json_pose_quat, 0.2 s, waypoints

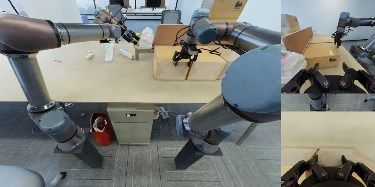R 403 -303 140, 15 0 -99, 2 100 0, 87. L 538 10 255, -14 -83 -53, -99 16 0, 88. Camera -278 -18 514, 72 1 -69, 1 -100 0
{"right": {"position": [0.403, -0.303, 0.140], "rotation": [0.076, 0.010, 0.997, -0.001], "gripper": 0.087}, "left": {"position": [0.538, 0.010, 0.255], "rotation": [0.368, 0.567, -0.668, 0.312], "gripper": 0.088}}

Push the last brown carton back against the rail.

{"right": {"position": [0.409, -0.307, 0.141], "rotation": [0.078, 0.009, 0.997, -0.001]}}
